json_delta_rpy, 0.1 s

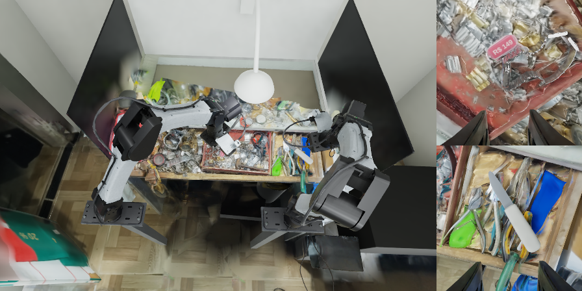R 256 -391 108, 35 10 -93, 26 -97 -1, 41. L 296 -36 29, 13 -5 -99, -72 68 -13, 30. Camera -167 -48 857, 47 0 -88, 3 -100 1

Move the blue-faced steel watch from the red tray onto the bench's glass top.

{"right": {"grip": 0.42}, "left": {"position": {"x": 0.5, "y": -2.0, "z": -1.9}, "rotation": {"roll": 0.3, "pitch": 0.1, "yaw": -0.4}, "grip": 0.30}}
